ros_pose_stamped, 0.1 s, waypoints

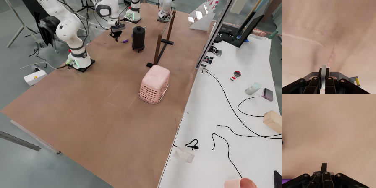R 173 -205 146, 0 0 -100, -48 -88 0, 0. L 408 490 100, -17 50 -85, -95 -32 0, 8. Camera 861 -1149 871, -22 54 -81, 89 44 6
right_pose: {position: {x: 0.1734, y: -0.2052, z: 0.1460}, orientation: {x: 0.969, y: -0.247, z: 0.000, w: 0.000}}
right_gripper: {position: 0.0000}
left_pose: {position: {x: 0.4077, y: 0.4900, z: 0.0999}, orientation: {x: -0.781, y: 0.560, z: 0.225, w: 0.159}}
left_gripper: {position: 0.0084}

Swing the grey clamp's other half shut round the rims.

right_pose: {position: {x: 0.1730, y: -0.2045, z: 0.1456}, orientation: {x: 0.970, y: -0.245, z: -0.001, w: 0.000}}
left_pose: {position: {x: 0.4133, y: 0.4845, z: 0.1048}, orientation: {x: -0.807, y: 0.522, z: 0.232, w: 0.149}}
left_gripper: {position: 0.0000}
